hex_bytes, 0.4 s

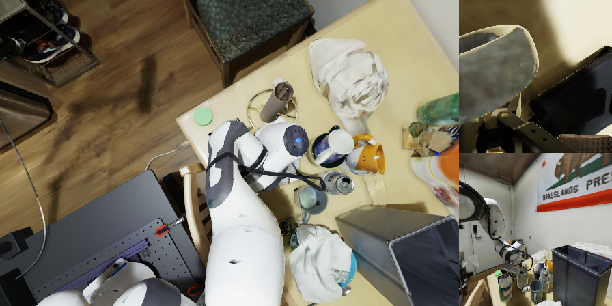R 25 922 73, -34 94 5, -92 -34 18, 85. Camera 938, 0 100 5, 100 0 0

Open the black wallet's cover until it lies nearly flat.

8008BA7C87C180C807019
